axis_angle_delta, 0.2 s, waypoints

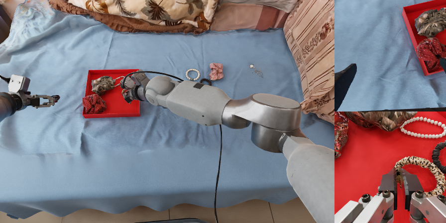R 605 160 22, 42 49 -76, 76 -65 0, 10. L 512 412 177, 63 -12 -77, -18 -98 0, 100. Camera 104 29 820, 46 -6 -89, -5 -100 4

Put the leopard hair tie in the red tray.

right position: -0.1 0.0 -0.5; rotation: -0.70 0.14 0.70 0.6; gripper: 2.7
left position: 0.0 0.0 0.0; gripper: 10.0
